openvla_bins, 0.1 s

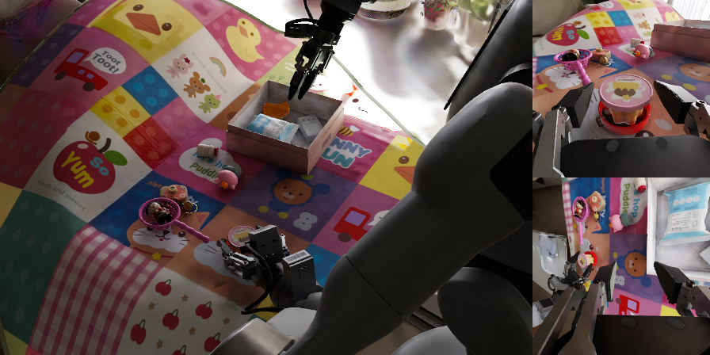R 61 -166 1360, -42 85 32, 42 -12 90, 50. L -49 108 1262, -47 -41 78, 88 -31 37, 77. Camera 959, 0 -75 -66

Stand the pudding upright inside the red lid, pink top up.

128 128 128 128 128 128 133 130 126 120 128 128 128 201
